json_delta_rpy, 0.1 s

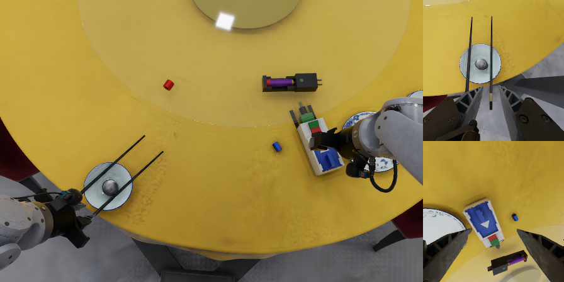R 411 -293 98, 15 27 -95, -2 96 27, 82. L 220 234 98, 28 -24 -93, -64 -77 0, 29. Camera 130 -48 940, 31 3 -95, 8 -100 0

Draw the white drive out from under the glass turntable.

{"right": {"position": {"x": 4.3, "y": -0.4, "z": -1.1}, "rotation": {"roll": -3.1, "pitch": 0.1, "yaw": 4.1}}, "left": {"grip": 0.36}}
